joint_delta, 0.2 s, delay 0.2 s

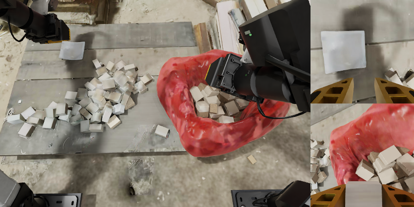R joints 35 71 63 -48 10 49, 277 -148 195, 55 17 -82, -19 -93 -32, 34. L joints 3 119 99 -49 15 0, 485 292 105, 36 -23 -90, -4 -97 24, 22. Camera 57 9 554, 40 -1 -91, -2 -100 1

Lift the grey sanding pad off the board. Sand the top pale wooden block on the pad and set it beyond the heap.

R500500500500500500496 L501493493505505499495
